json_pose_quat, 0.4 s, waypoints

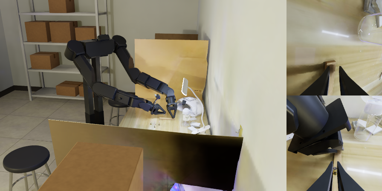R 625 133 51, 62 68 -39, 74 -67 1, 7. L 675 176 23, 45 -22 -86, 66 -57 49, 17. Camera 1806 -1099 797, -71 62 -34, 66 75 0
{"right": {"position": [0.625, 0.133, 0.051], "rotation": [0.220, -0.762, -0.340, -0.505], "gripper": 0.007}, "left": {"position": [0.675, 0.176, 0.023], "rotation": [0.203, 0.870, 0.419, 0.164], "gripper": 0.017}}

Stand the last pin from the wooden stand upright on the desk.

{"right": {"position": [0.650, 0.002, 0.063], "rotation": [0.218, -0.768, -0.333, -0.501], "gripper": 0.000}, "left": {"position": [0.674, 0.176, 0.022], "rotation": [0.202, 0.870, 0.422, 0.158], "gripper": 0.016}}
